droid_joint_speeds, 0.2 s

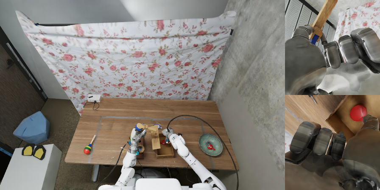R joints -49 -40 -28 -124 -67 -15 59, 499 -148 86, 0 -20 -98, -100 -2 1, 59, tips -66 -128 236, -62 -198 237, -29 -144 135, -8 -146 131, 11 -151 124. L joints 71 15 25 -107 -33 -37 -7, 427 39 393, 1 -77 63, 100 -3 -5, 20, tips -65 151 222, -66 180 222, -32 151 125, -12 153 123, 9 160 116. Camera -103 62 1332, 67 0 -75, 0 -100 0

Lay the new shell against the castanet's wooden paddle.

[-0.08, 0.04, -0.10, 0.26, -0.05, 0.03, -0.31, 0.37, 0.000, 0.000, 0.000, 0.000, 0.000, 0.000, 0.000, 0.000, 0.000, 0.000, 0.000, 0.000, 0.000, 0.000, 0.000, 0.00, 0.00, 0.00, 0.00, 0.00, 0.00, 0.00, 1.00, 0.000, 0.000, 0.000, 0.000, 0.000, 0.000, 0.000, 0.000, 0.000, 0.000, 0.000, 0.000, 0.000, 0.000, 0.000]
